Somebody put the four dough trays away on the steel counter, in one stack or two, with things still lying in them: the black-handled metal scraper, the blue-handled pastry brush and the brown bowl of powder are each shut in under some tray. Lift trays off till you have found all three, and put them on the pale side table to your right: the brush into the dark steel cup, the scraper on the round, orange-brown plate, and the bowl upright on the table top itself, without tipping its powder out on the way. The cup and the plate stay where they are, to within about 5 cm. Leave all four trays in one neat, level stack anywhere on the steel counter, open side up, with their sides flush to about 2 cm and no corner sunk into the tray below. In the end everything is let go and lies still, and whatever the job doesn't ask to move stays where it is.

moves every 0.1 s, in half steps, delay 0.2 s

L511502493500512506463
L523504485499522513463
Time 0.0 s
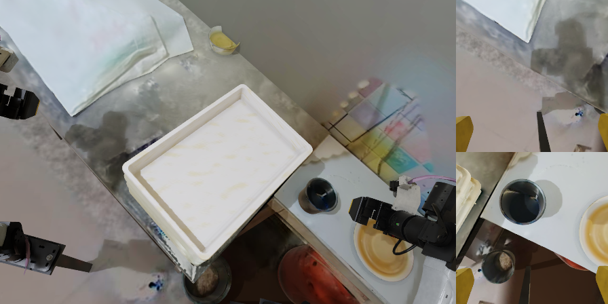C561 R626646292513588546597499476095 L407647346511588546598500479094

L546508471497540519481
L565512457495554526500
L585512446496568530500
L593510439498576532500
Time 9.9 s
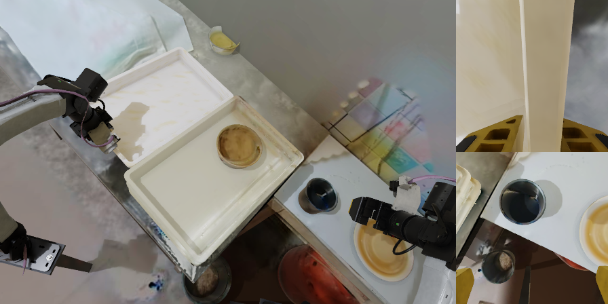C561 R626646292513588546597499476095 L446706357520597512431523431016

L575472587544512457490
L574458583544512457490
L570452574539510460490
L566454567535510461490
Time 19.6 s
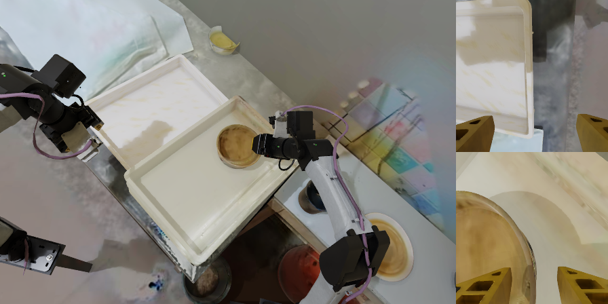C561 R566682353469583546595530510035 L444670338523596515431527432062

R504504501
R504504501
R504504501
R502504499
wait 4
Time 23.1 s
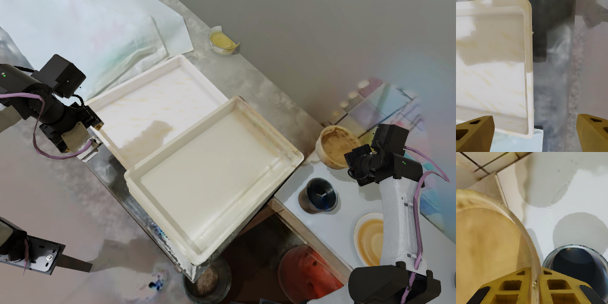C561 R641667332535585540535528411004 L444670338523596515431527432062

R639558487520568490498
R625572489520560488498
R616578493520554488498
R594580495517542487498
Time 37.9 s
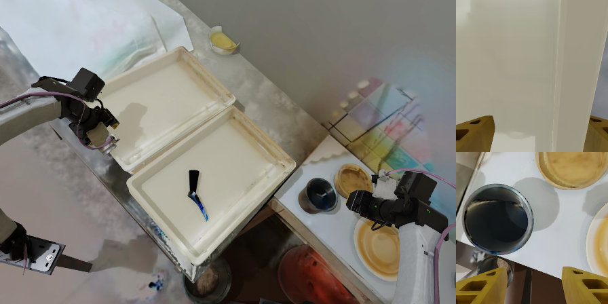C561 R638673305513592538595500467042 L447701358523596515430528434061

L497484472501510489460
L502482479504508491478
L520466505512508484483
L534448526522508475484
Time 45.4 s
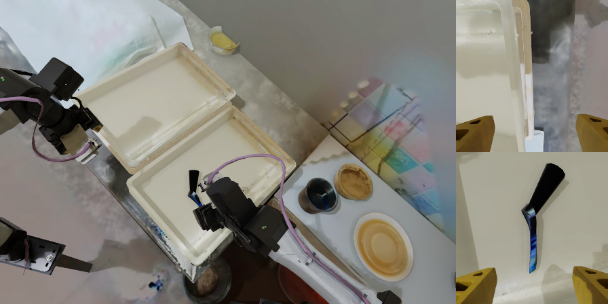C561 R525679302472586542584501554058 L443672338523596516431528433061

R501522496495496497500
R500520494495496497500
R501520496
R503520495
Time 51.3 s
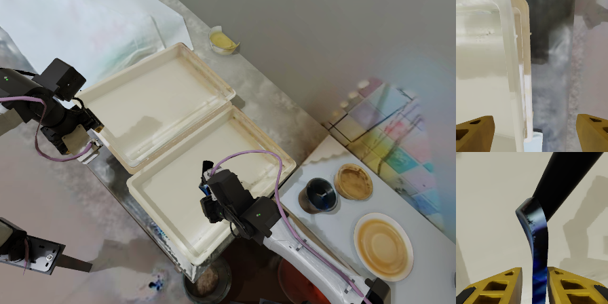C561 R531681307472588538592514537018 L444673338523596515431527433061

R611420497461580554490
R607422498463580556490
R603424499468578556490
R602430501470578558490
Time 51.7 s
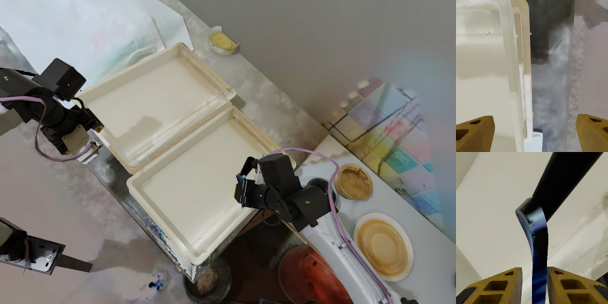C561 R553672311468588536592538490018 L444673338523596515431527433061

R600434502471576560490
R600448508471576560490
R597458515469576560490
R598464519471576562490
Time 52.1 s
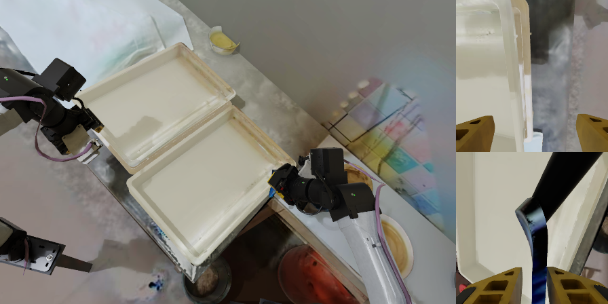C561 R574666315462584539564554446018 L444673338523596515431527433061

R599468521472576564490
R604470532481574561490
R609466541493570558490
R593492537498556546490
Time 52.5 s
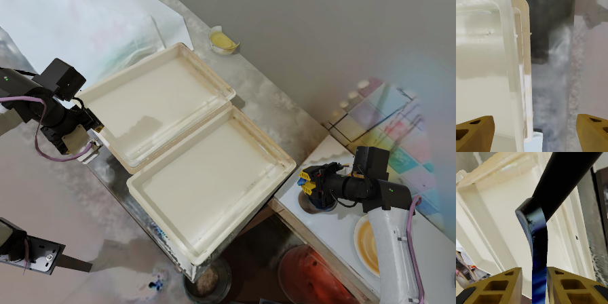C561 R594664319458578546518557420018 L444673338523596515431527433061

R581520532502542537490
R551548521506520521490
R533572514506504509490
R522576513509496502490
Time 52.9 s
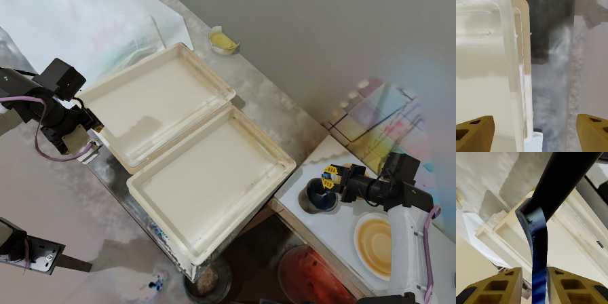C561 R611668323459572556484555418018 L444673338523596515431527433061

R520572513512494499490
R520572511510496499490
R519574509508496500490
R512558507506496500490
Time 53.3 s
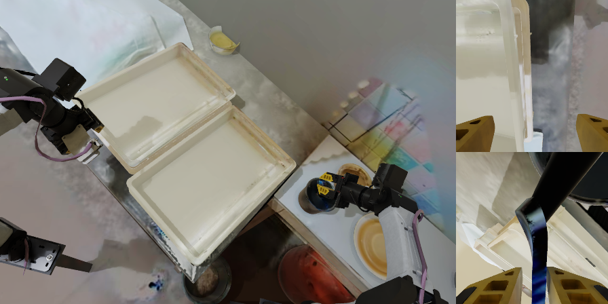C561 R614683323458572555482553417018 L444673338523596515431527433061

R509544504506496500490
R503520503506496500490
R500508500505496503490
R498502501502496501490
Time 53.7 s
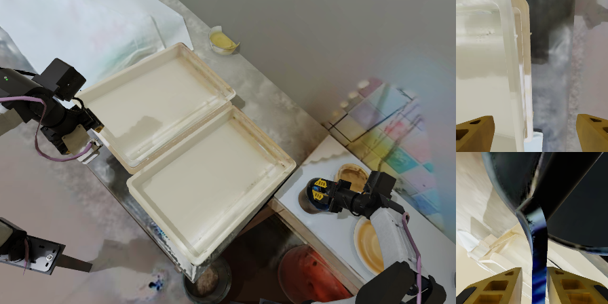C561 R616693323458573555482552417018 L444673338523596515431527433061

R496500499
R495500497501496502514
R495498497501496502513
R496498499502496501512
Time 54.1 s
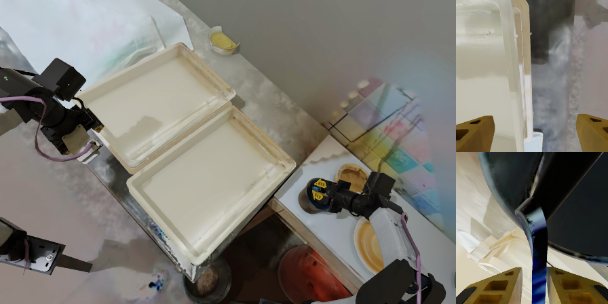C561 R617694323458572555482553417019 L444673338523596515431527433061

R496498499
R495498497
R495498497
R493498498
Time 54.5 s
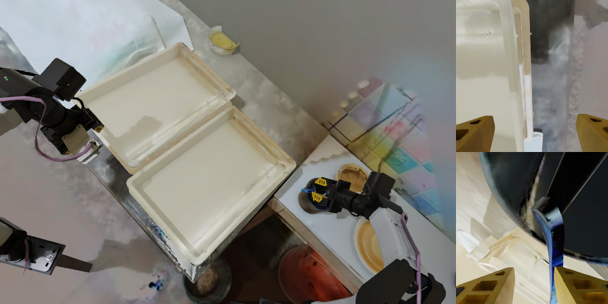C561 R617694324458572555482553417030 L444673338523596515431527433061

R493498498
R493498498
R493498496
R493498496
R495498497
R495498495
R495498495
R495498495
R494474479497496503500 L511502495500494500500
R495450460493494504500 L522502488501490502500
R509418440495490497500 L547504469501486502500
R521384432502484485500 L567504455502482499500
R525392431508466454500 L592508434501480498500
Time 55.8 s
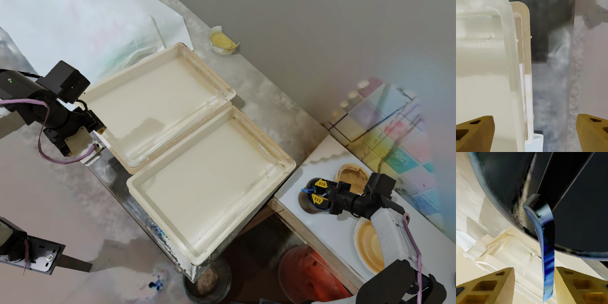C561 R617692320456574552483550415030 L447673335522596515431526433061

R522418430507450428500 L602510418503478495500
R512448428502438417500 L607518405501478496500
R508462431500434415500 L608524400499478498500
R506458436498430416500 L610522400500478494500
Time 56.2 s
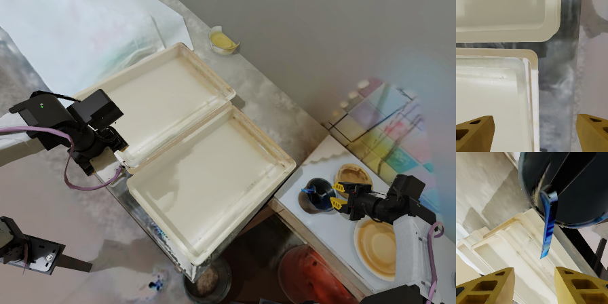C561 R623677312468580551512556418030 L466673321523596516430527434061

R506452438498428416500 L616518402502480491500
R507450440498428418500 L621514411505484486500
R505452443497428420500 L626512420505486480500
R506456447494428423500 L601552452502488485500
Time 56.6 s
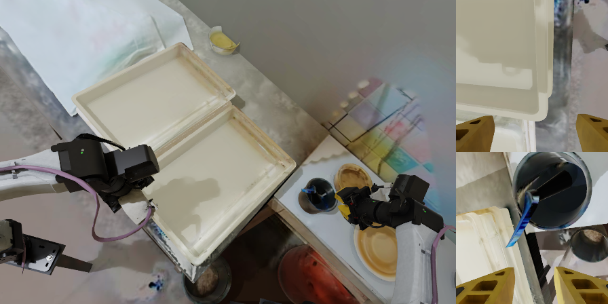C561 R623673305485589543558543431030 L483677300523596515430527434061

R505456449492428425500 L577590477502490491500
R503458456492436434500 L553606498501492498500
R502458460494444439500 L538610504502492501500
R497462468497460457500 L530586504502494499500
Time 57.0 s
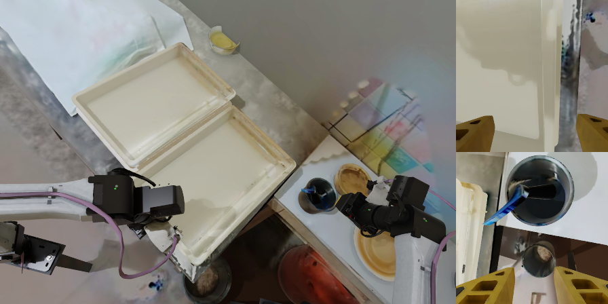C561 R622668300500592539589518457030 L496687292526596515431529434061

R497468474500474471500 L521566501500496500500
R498480484500486484500 L511544501
R496490493500490492500 L504534499500496500500
R495492495499494496500 L498530499
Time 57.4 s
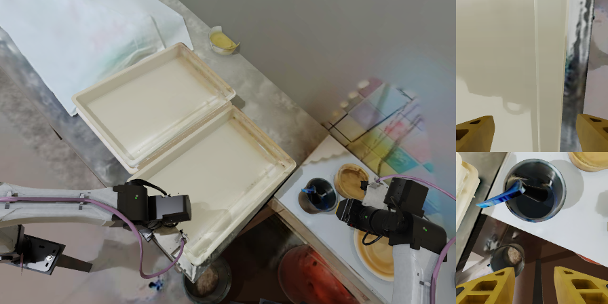C561 R621665297508591540596503473030 L499697292524596515431528433061

R496492493 L496528499499496504500
R496492493 L494524500499496504477
R496492493 L494520500499496504476
R496492493 L494518500499496504487
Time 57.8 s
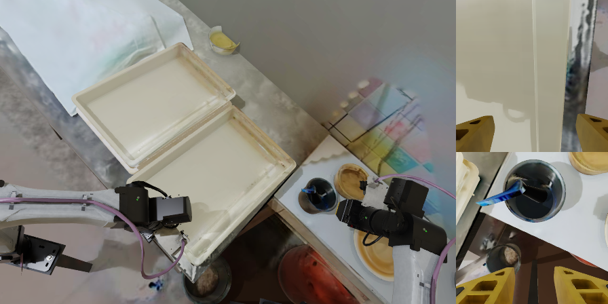C561 R621664297508591540597502475030 L499699292524596515431527433051

R498492492 L494518500
R498492492 L494518500
R498492492 L494518500
R498492492 L494518500
R498492492 L494516500
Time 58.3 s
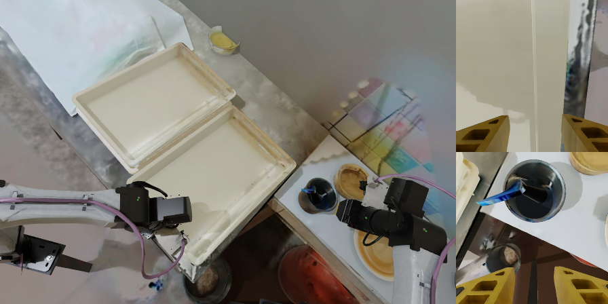C561 R621664297508591540597502475030 L499699292523596515431527433038

R497492495 L494514500
R497492497 L496508501
R499492498
R501490498
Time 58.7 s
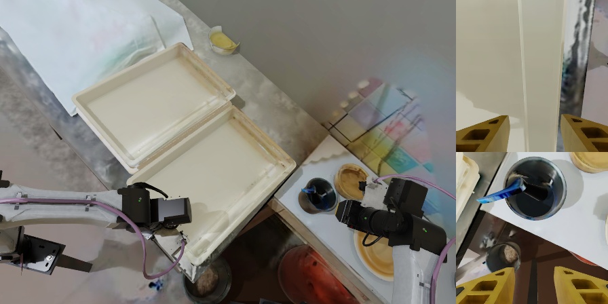C561 R620665296508592539597502476030 L497701292521597515431525432038

R501490498
R502490499
R502490499
R502490499 L503500503501500498462
R502490499 L503500503501500498462
R502490499 L501500502502500499483
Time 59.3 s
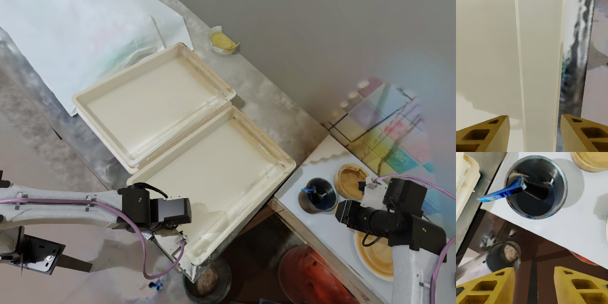C561 R620665296508592539597502476030 L498701292522596516432527432017

R502490499 L500502500500502500484
R502490499 L517486508506500490484
R500492500 L535470515511500480490
R500494500 L548454524515498473490
L560436531519496464490
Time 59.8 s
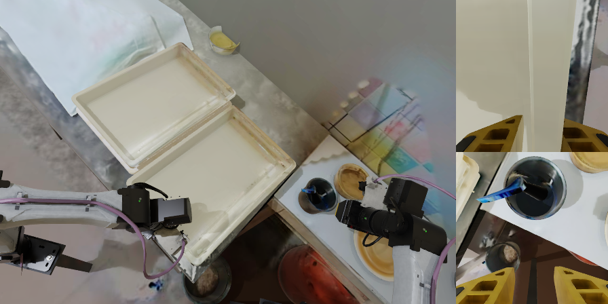C561 R620664296509592539597501476030 L498701292522596516432527432017

L554408533521496463490
L549378534523496463490
L540344533522496465490
L533314530522496465490
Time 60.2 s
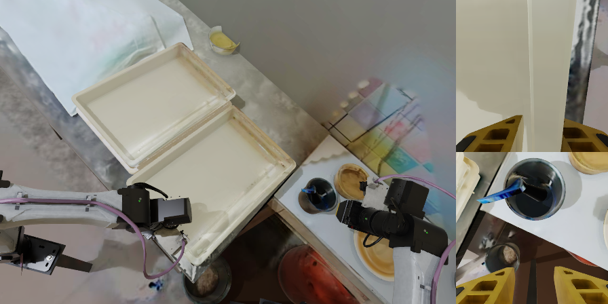C561 R620664296509591540597501476030 L498701292522596516432527432017

L537300529522498465490
L545298529523500463490
L547282543522506451490
L542278557522512442490
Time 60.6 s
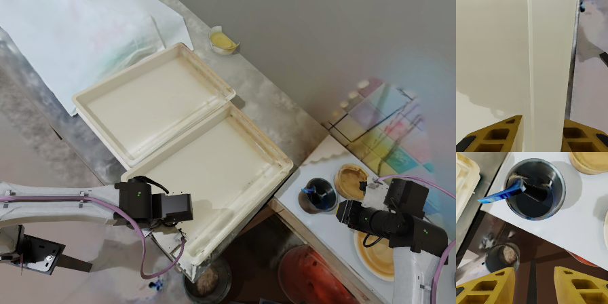C561 R620664296509591540597501476030 L495688292515598515430521432017

L527320592523516440490
L507352625526514437490
L482374646530510442490
L473384654535508445490
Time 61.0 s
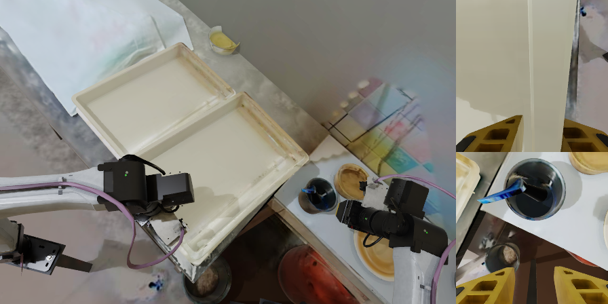C561 R620664296509591540597501476030 L493675298522597511427523436017

L479384653537510446490
L483382650541516445490
L487384653544520447490
L490386656545522451490
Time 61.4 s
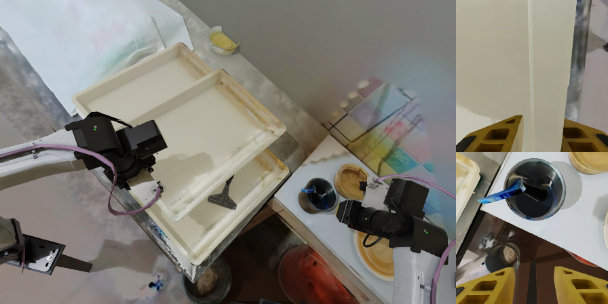C561 R620664296509591540597501476030 L478675319520597510431522431017

L484388656545522453490
L479390653544522457490
L482390656544522457490
L486390661547520458490
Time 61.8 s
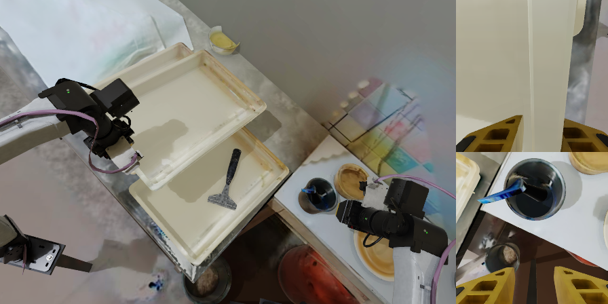C561 R620664296509591540597501476030 L463675337521597511431522431017

L502394659552518455490
L513394656558516453490
L533414630558516453490
L550432617556518454490
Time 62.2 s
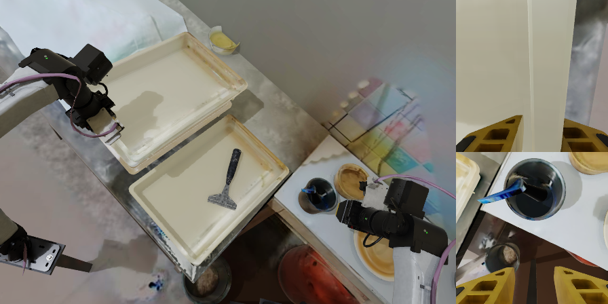C561 R620664296509591540597501476030 L450676354520597512433522429017

L563434595557518451490
L569440579555518452490
L567432565552518455490
L564416559553516457490
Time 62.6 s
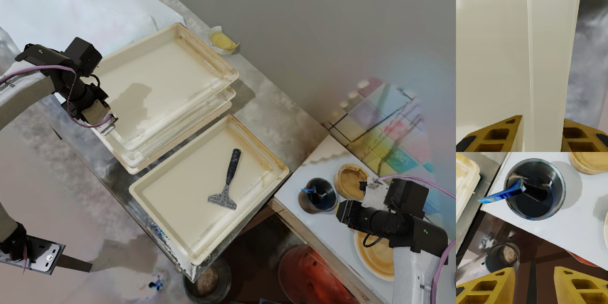C561 R620664296509591540597501476030 L447683361521597514433525430017

L561404556551516457490
L557406549547514458490
L551412544541512462490
L548420541536512463490
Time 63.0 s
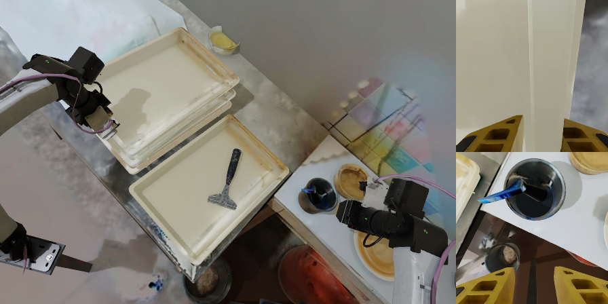C561 R620664296509591540597501476030 L447687361522596516432527432017

L540434533527510470490
L531450523521508478490
L522464513514506484490
L511478503506504490490
L502486493500504494540
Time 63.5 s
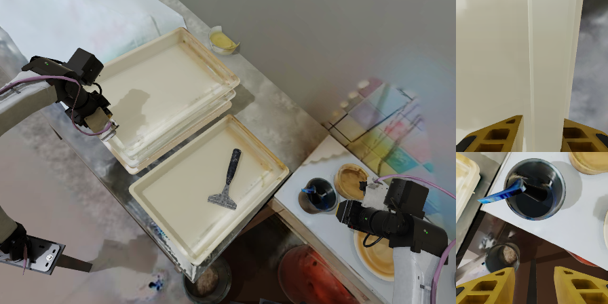C561 R620664296509591540597501476030 L447687361522596517432527432017

L496496485493502498540
L496496485493502498536
L496496485493502498507
L496496486495502497500
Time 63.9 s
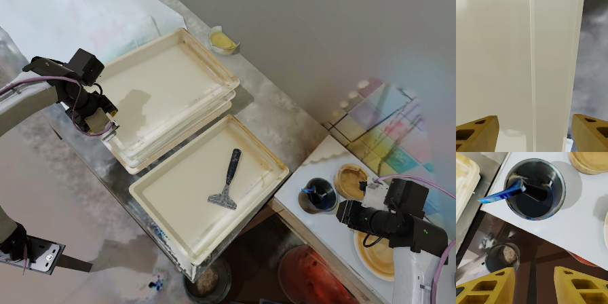C561 R620664296509591540597501476030 L447687361521596517431527433058

L497496488495502497500
L497494490
L499494490
L499494490
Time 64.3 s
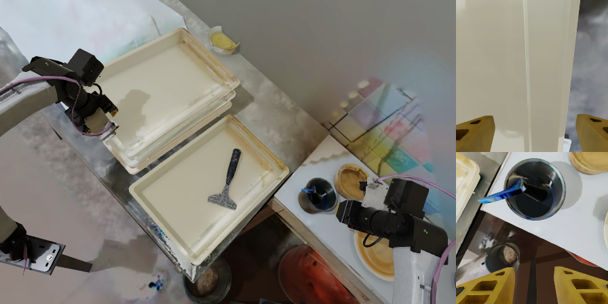C561 R620664296509591540597501476030 L447687360521596516432527432061

L500494492
L500494492
L500494492
L500494492
L502494491
L500494492
L500494494
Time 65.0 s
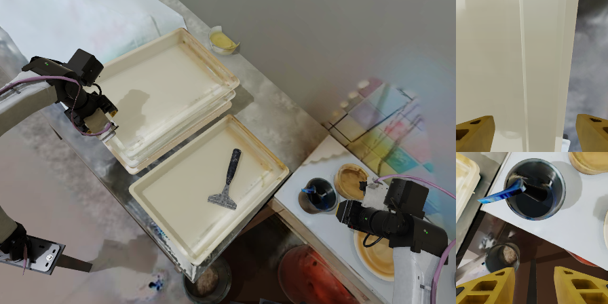C561 R620664296509591540597501476030 L446687360522596516432526432061

L501494496
L501494496
L501494496
L501494496
L501494496
L501494498
L499494498
L499494498
L499494498
L499494498
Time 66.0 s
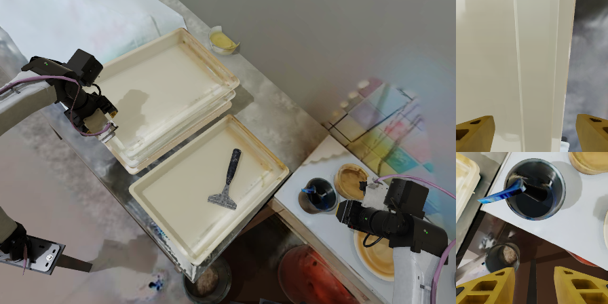C561 R620664296509591540597501476030 L447687359522596514431526432061

L505486497502506493460
L509478495505508488460
L509480495503508489460
L505482495504506493478
L513466509511506489483
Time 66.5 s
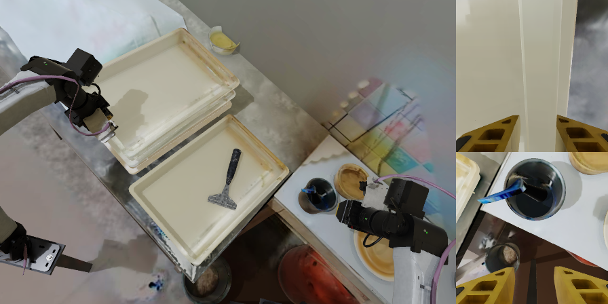C561 R620664296509591540597501476030 L448687360525596515431529433018

L525450524522508482483
L534432534529508476483
L543416542535510470490
L543396538535510470490
L542378534533510468490
L553366535530510467490
L565360540529508463490
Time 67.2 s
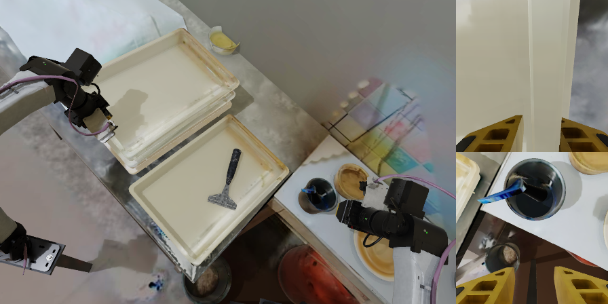C561 R620664296509591540597501476030 L447686359525596514431528433017

L574390559539508460490
L580422580550508455490
L571440580553508457490
L566440575553508459490
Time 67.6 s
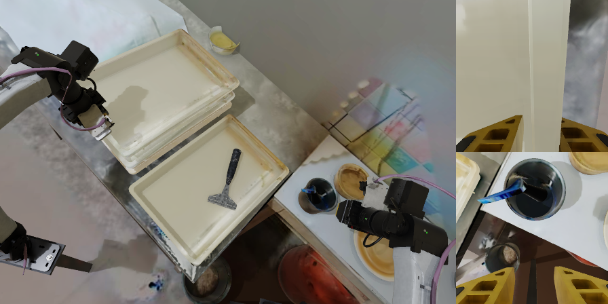C561 R620664296509591540597501476030 L447681357525596510431525432017

L561428573551508459490
L555420566548506462490
L551424559543506466490
L550432555539506469490
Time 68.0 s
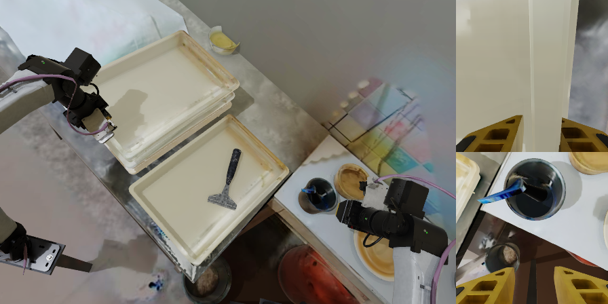C561 R620664296509591540597501476030 L447686358526596512432527432017

L539446545531504477490
L531462537524502483490
L522474527518502489490
L511486518512500497490
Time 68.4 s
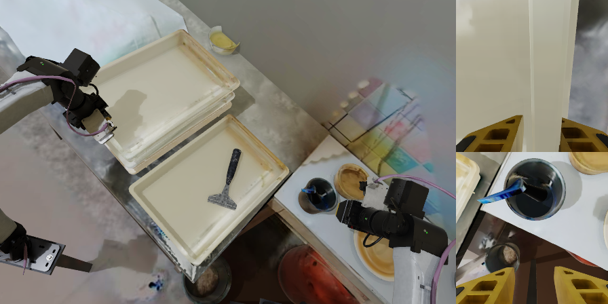C561 R620664296509591540597501476030 L447686357527596512432528432017

L503496510507500502540
L494504502502498508540
L494504502502498506536
L494504500502498506507
L494504502
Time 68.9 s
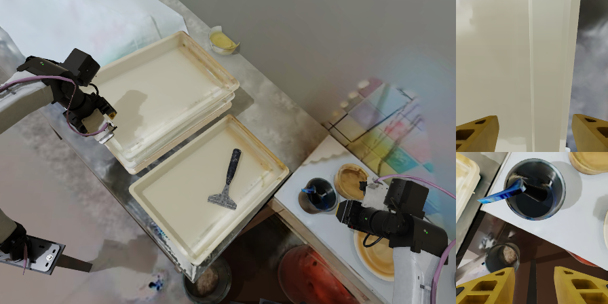C561 R620664296509591540597501476030 L447686358526596513432528433058

L497502503
L497500505
L498498507
L498498507
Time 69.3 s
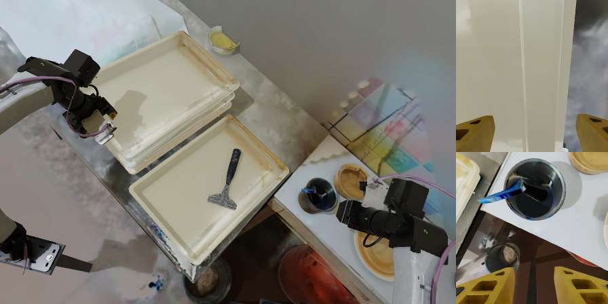C561 R620664296509591540597501476030 L447687357526596512432527432061

L498498507
L498498507
L498498507
L497498505
L499498504
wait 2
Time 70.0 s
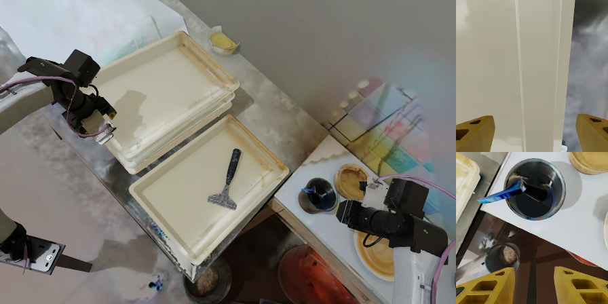C561 R620664296509591540597501476030 L446687358524596513431526432061

hold
hold
hold
hold
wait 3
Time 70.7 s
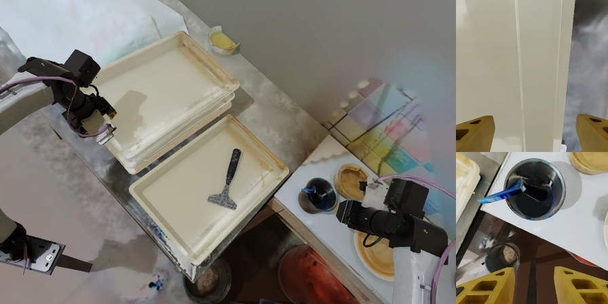C561 R620664296509591540597501476030 L446687358524596513432526432061

R491510511499508502540 L498476484495502497500
R483520521497518505540 L495454468490504492500
R455530547498520507524 L490428461490504494500
R437540567496520507500 L486408454490506494500
R408548581496516507500 L483400451495504495500
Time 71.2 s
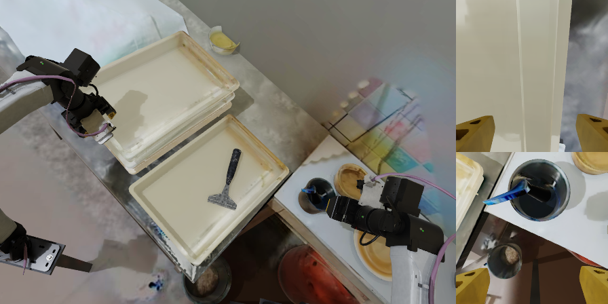C561 R616665299509592539596503473071 L446683356525596512432526432061

R393548585496516507500 L478400450495500497500
R382546586495514505500 L486432427496496501500
R382546584495514503500 L494460408495494503500
R385550579492514502500 L498484401495494505500
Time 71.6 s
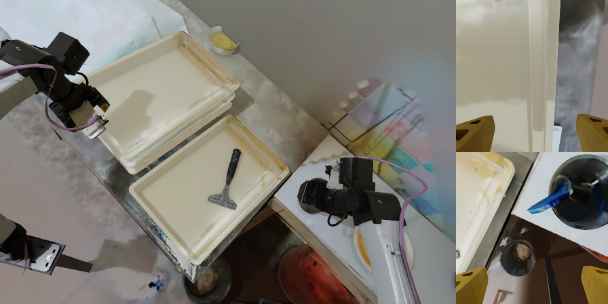C561 R596673311504594534596505474072 L445668352526595514432529432061

R387554572488514501500 L502494406495496505500
R390554561484512496500 L500500438497498505500
R393554550481510493500 L498504461
R395554549481508491500 L497506480
